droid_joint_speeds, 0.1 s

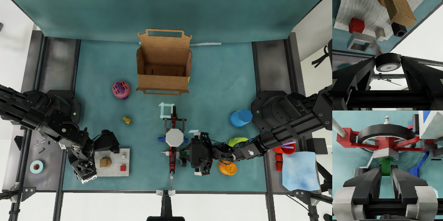R joints 34 10 41 95 -22 -69, -164 -79 52, 1 67 -75, 100 -2 -1, 11. L joints -29 -7 45 -38 61 -39, -219 307 102, -44 32 -84, -80 -55 21, 40. Camera -152 -1 784, 21 0 -98, 0 -100 0

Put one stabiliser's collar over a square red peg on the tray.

[0.00, 0.00, 0.00, 0.00, 0.00, 0.00, 1.00, 0.01, 0.02, 0.00, -0.01, 0.00, 0.02, 1.00]
